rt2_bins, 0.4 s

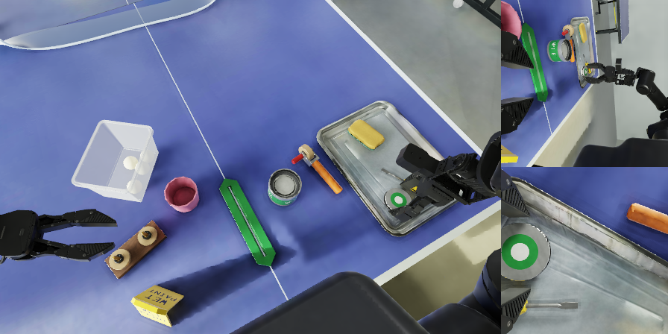R 182 -476 20, 14 7 -99, 51 -86 1, 88. L 378 201 203, -36 -88 -31, -93 37 1, 37. Camera 145 5 756, 39 -20 -90, -45 -89 0

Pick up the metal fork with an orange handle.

0 137 137 169 131 121 122 128 128 128 128 128 128 128 171
